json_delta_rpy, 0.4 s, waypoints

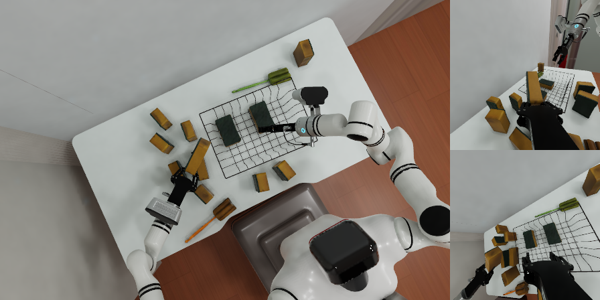R 392 -59 227, 32 42 -85, -29 -81 -51, 61. L 406 228 185, 55 -72 -42, -82 -56 -10, 25. Camera 329 139 1225, 7 -4 -100, -49 -87 0

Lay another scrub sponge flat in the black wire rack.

{"right": {"position": {"x": -1.1, "y": 3.8, "z": 7.8}, "rotation": {"roll": 3.9, "pitch": 5.6, "yaw": -5.2}, "grip": 1.00}, "left": {"position": {"x": -12.9, "y": -53.6, "z": 4.4}, "rotation": {"roll": -1.5, "pitch": -4.1, "yaw": -8.0}, "grip": 0.30}}
